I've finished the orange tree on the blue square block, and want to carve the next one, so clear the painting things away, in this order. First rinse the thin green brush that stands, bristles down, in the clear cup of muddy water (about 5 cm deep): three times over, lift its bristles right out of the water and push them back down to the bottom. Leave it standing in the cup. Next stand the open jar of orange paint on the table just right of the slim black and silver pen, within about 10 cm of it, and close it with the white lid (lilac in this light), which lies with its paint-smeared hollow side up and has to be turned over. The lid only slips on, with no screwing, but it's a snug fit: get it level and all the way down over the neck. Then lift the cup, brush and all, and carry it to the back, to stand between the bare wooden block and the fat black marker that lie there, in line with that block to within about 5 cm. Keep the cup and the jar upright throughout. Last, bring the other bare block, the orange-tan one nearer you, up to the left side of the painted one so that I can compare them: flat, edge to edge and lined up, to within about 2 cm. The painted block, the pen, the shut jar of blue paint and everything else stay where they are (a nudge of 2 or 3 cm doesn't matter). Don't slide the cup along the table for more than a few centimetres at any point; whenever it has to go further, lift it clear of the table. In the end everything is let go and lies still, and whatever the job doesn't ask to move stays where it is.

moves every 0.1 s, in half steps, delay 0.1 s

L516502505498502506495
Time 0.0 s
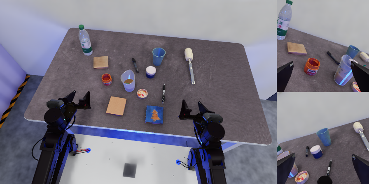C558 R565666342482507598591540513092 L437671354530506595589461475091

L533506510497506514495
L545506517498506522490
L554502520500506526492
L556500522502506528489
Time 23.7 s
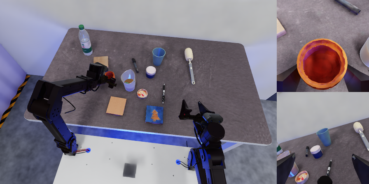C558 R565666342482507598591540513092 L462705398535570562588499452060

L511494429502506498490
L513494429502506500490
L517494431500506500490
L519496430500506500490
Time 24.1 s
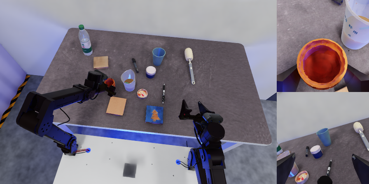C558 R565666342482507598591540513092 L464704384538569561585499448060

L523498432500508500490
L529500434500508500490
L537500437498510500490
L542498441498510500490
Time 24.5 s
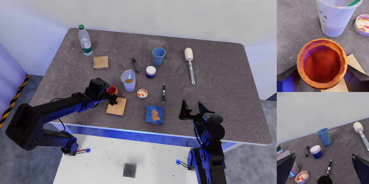C558 R565666342482507598591540513092 L469703371542569559582499442060

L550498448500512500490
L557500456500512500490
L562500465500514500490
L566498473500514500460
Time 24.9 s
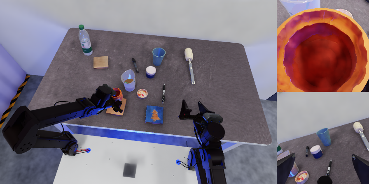C558 R565666342482507598591540513092 L478703361546570555577499436041

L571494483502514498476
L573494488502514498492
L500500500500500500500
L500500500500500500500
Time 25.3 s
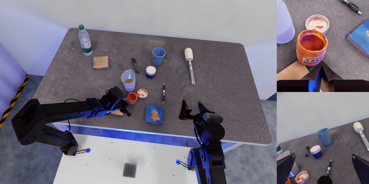C558 R565666342482507598591540513092 L491703357552569550570499428000

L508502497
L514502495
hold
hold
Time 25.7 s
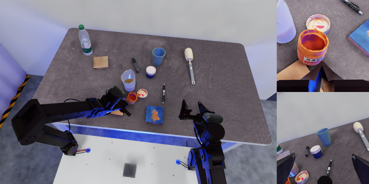C558 R565666342482507598591540513092 L491703357552570550570499428000

hold
R490506505500492496500 L491486489500500500514
R479510510497486492500 L478472480498498500506
R461518517495474488500 L458472477494486504512
R449522520495466484500 L444480478491476509509
R442524522497460482500 L437486485487468509527
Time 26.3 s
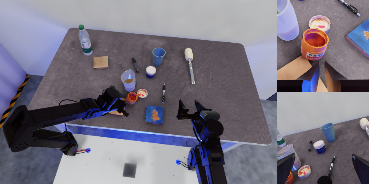C558 R561669345473512595591536522092 L487698354550570551573499431011

R442522522498460480500 L437492491485462509521
R442520522498460480500 L437494493485460511530
R442520522498460480500 L435494493485460511520
R442514522500460480500 L437494493485460511527
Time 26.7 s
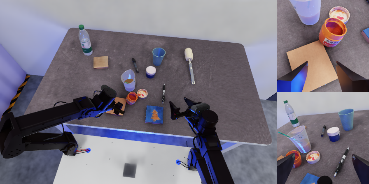C558 R550676349452522585586528542092 L476694352534577555586498450049

R442514522501458482500 L439494493487462511518
R444516522501458482500 L451496494491470509517
R444518522501458482500 L462498497492478507509
R442520522499460482495 L476500500496486504500
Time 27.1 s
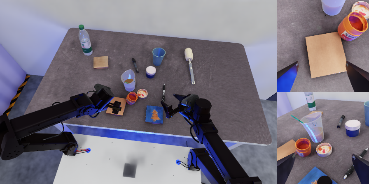C558 R540681354435531569576521562092 L468693351519582554595499468077

R442522522499460482495 L486500499498492502500
R443524520496460480500 L492500501
R445528518496458480500 L494500500
R445532516495460482500 L494500500
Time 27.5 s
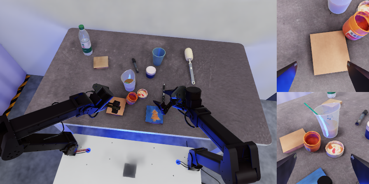C558 R530685358425540553562515577088 L466693351517583553596499472079

R443536514495462484500 L494500500
R441538514495466486500 L494498500
R445538514495472488500 L496498500
R466526507498482494500
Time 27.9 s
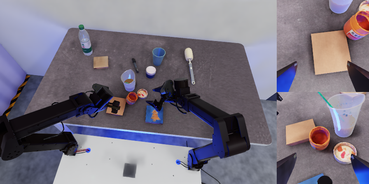C558 R518692363420552531542512590087 L465693351516583554596500472079

R472524504500490496500
R470524506498492498500
R471524508498494498500
R477520510500496498500
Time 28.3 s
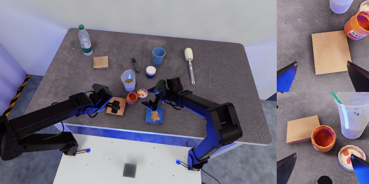C558 R513697363420554524536512592087 L465693351515583554596500473079

R484512507
R488510505
R488510505
R486514505
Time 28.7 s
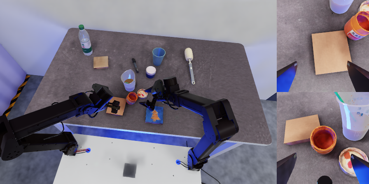C558 R510699365420555523535511593087 L465693351515583554596500473079

R488514505
R488514505
R488512505
R490508503
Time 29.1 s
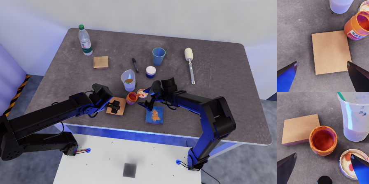C558 R508701365420555523534511593087 L465693351515583554596500473079

R494504502
R498504502
R498504502
R498504502
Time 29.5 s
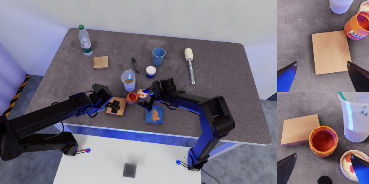C558 R507702365420555523534511593087 L465693351515583554596500473079

hold
hold
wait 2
R486508503
R472518506
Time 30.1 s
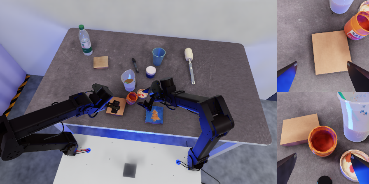C558 R507703366420555523534511593087 L465693351515583554596500473079

R465526509
R463526513502500500500
R461526513
R459526513
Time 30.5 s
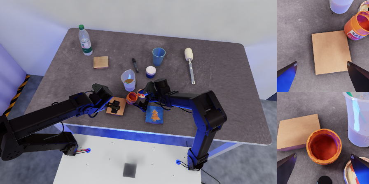C558 R500708367419555522533511594087 L465693351515583554596500473079

R465524513
R471520512502502502500
R484512507502502502460
R494504502502502500460
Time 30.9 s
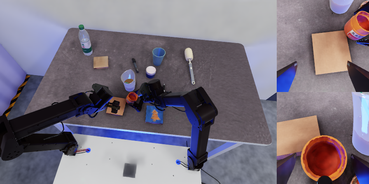C558 R493712369419554522533511594080 L465693351515583554596500473079

R500500502502502500460
R502502500500500500460
R500502500500500500460
R500500498500500500460
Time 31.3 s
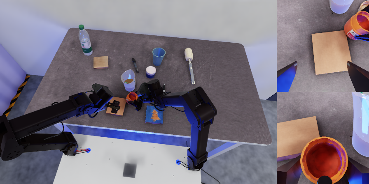C558 R493712369419554523534510593060 L465693351515583554596500473079

R502496500500500494490
R504490500499500486490
R506482500500500476490
R506476498500498468490
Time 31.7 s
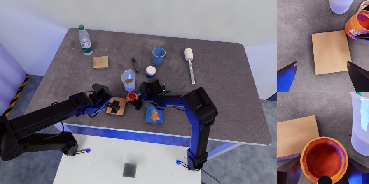C558 R493711370422559523535510593060 L465693351515583554596500473079

R510478495499498466490
R512480495497498464490
R512486495498500472490
R510490493498500480490
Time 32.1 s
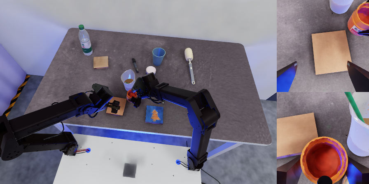C558 R494706370435573523536503593060 L465693351515583554596500473079

R508496495499500488490
R504496500
hold
R500496500
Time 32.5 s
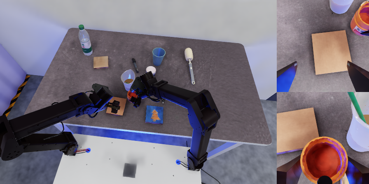C558 R495706369441577522537501593060 L465693351515583554596500473079

R498496500
R498496502
R498496500
hold
hold
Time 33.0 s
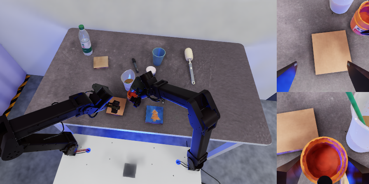C558 R495706369441577522536501593060 L465693351515583554596500473079

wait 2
R522500504500502500490
R543500511500506500490
R563502513498510500490
R569504513498510500490
R571502511498508502490
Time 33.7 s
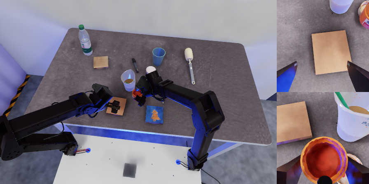C558 R504705372443578526541499591060 L465693351515583554596500473079

R571502511498508502490
R569502509498508502490
R569504509498508502490
R569504509498508502490
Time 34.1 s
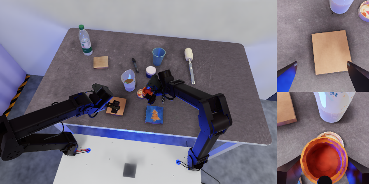C558 R518705375444577530547499588060 L465693351515583554596500473079

R569504509498510502490
R569502509498508502490
R569502509496508502490
R569502509496508502490
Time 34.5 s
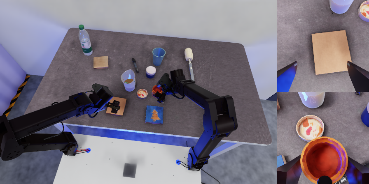C558 R532705378447577535554499584060 L465693351515583554596500473079

R567502507498508502490
R565500509500508502490 L520504502498496500500
R565500509498508504490 L542504503498490500500
R565506509498508504490 L558506504498486500500
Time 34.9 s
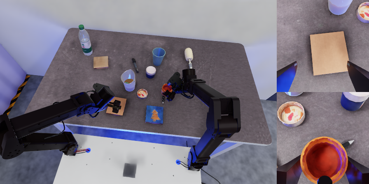C558 R546705381450578538560499580060 L468693351515583554596500474079

R567508511498508504490 L563508505496482500500
R551526508498506502490 L565506507496480500500
R535542505498504502490 L565508505496480500500
R512546501 L563510505496478500500
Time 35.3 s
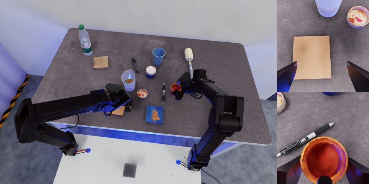C558 R559708383453578541566500575060 L481694352509585552599500483079

R502540498 L563512505496478500500
R498520500502498504522 L559514512494478500500
R496508498502498504522 L557516518494478502500
R496500498500498504517 L552518526494478502500
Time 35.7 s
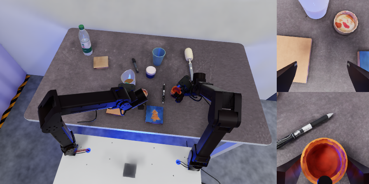C558 R560715383453578541566500575063 L493695354504586551600499494079

R498504494 L548522530494478502500
R503484490 L543526539494478504500
R511464485 L537528543494478504500
R507470487 L516520527496486504500
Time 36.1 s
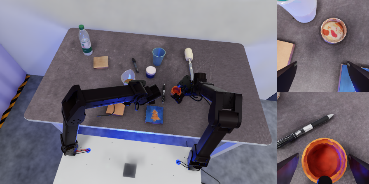C558 R561712383452578541565500576080 L507699362497588548600499509079

R507470485 L506518522496490504500
R509466483 L506516524496490504500
R511460485 L506520526496490504500
R509468485 L503518518494492504500
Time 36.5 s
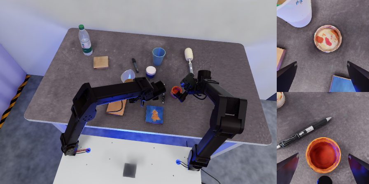C558 R563705381452577542565500576080 L510701367493588546599499517079

R505478486 L503516512496494502500
R503482490 L503516512496494502500
R503484492 L503516512496496502500
R503486492 L501516510494496504500
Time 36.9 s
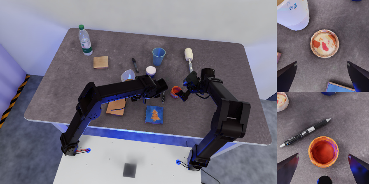C558 R565701380452578541565500576080 L512703370491589546598499521079

R501486492 L501516510494496504500
R502486494 L499516508494496504500
R502486494 L499516508496496502500
R502492494 L496514504
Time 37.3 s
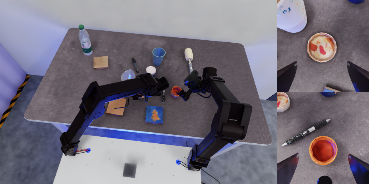C558 R565698379452578541565500576080 L513704373490589544597500523079

R500498496 L496512500
L498510498
L498510496
L496512496
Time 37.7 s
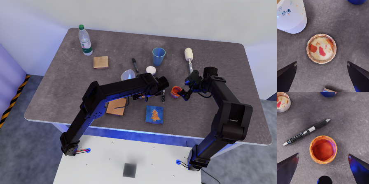C558 R566697379452578541565500576080 L513704373490589544597500524079

L496512496
L498508498
L498506498
hold
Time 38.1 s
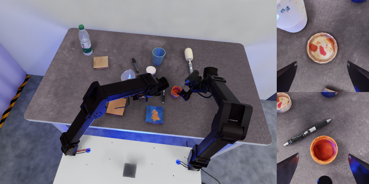C558 R566697378451577541565500576080 L513705373489589543597501524079

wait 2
L497516512
L496532522
L497548534
L499554536
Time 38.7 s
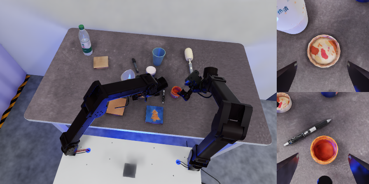C558 R566697378451577541565501576080 L512709376488590542597501525079

L500548528
L502538522
L505518512500502500475
L504506506500502500475
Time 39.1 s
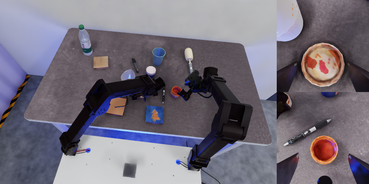C558 R566697378451577541565501576080 L511718380488590542597502525074

L502500502500502500487
L502500502500502500492
L502498502502500500492
L502498502502500500491
L502478498502502498490
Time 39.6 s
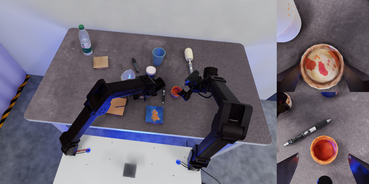C558 R566697378451577541565501576080 L511718381488590542597502525064

L504456494500502496490
L510444475499504486490
L515444457498508476490
L522458442500510468490
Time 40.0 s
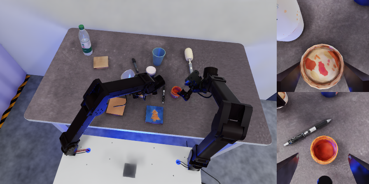C558 R566697378451577541565501576080 L511712379491590542597498524064

L528466440499510464490
L528468446499510460490
L526466452499512456490
L523464460499512456490
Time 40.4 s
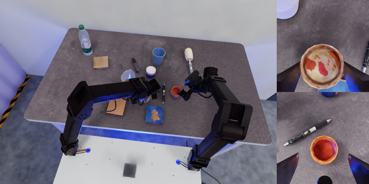C558 R566697378451577541565501576080 L514705367515590540596477517064

L523462464499512456490
R489494489505498508500 L522462468499512456490
R478488478507496514500 L518462473501512454490
R465480465512492521500 L516460477501512454490
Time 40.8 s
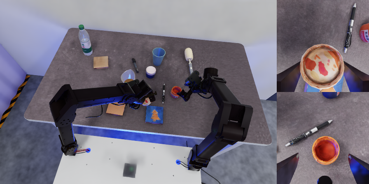C558 R564697377449575541564501577080 L516700359541584536587453511064

R457474457516490525500 L516458479501512454490
R452472453518488529500 L516458479499512454490
R452470453518488529500 L516456479499514454490
R452470453516488529500 L514456479501514454490
